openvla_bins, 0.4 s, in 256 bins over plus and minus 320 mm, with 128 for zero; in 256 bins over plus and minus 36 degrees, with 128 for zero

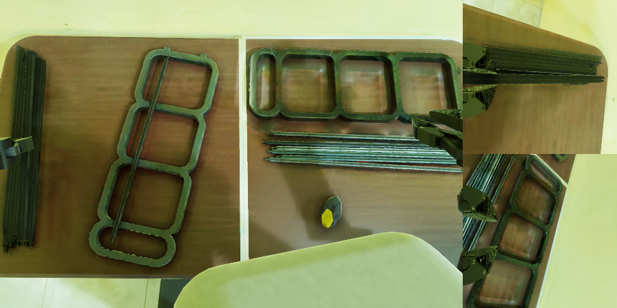R 377 -70 716, -26 -42 87, 93 -35 11, 36. L -467 -28 829, -6 -22 97, 99 -11 4, 15. Camera 846, 0 -29 -96

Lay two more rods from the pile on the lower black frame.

128 128 128 128 128 128 100 135 127 130 126 133 130 0
